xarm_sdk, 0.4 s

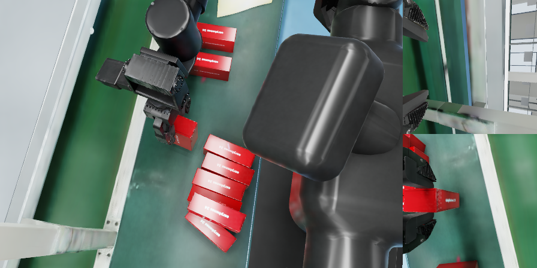R 288 -73 128, -10 3 -99, -22 -97 0, 40. L 374 339 279, 93 -24 -27, -25 -97 2, 82. Camera 183 174 994, 5 -26 -96, -98 -19 0
right.set_servo_cartesian([288.0, -73.0, 127.7, -179.8, 5.9, -12.8])
right.set_gripper_position(409)
left.set_servo_cartesian([373.6, 339.2, 279.0, 175.8, -74.3, -10.2])
left.set_gripper_position(850)

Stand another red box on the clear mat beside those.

right.set_servo_cartesian([289.0, -73.4, 130.0, -179.7, 5.7, -13.0])
right.set_gripper_position(209)
